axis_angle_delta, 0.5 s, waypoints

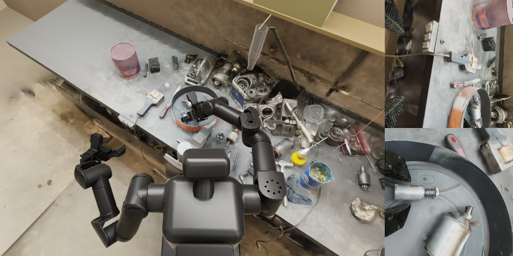R 592 86 26, 35 37 -86, 48 -86 -18, 39. L 379 448 142, 76 -30 -58, -37 -93 -2, 95. Camera -191 18 1293, 49 2 -87, 1 -100 -2

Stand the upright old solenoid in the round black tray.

right position: -0.6 -1.1 2.9; rotation: -0.60 -0.11 0.79 1.2; gripper: 4.0
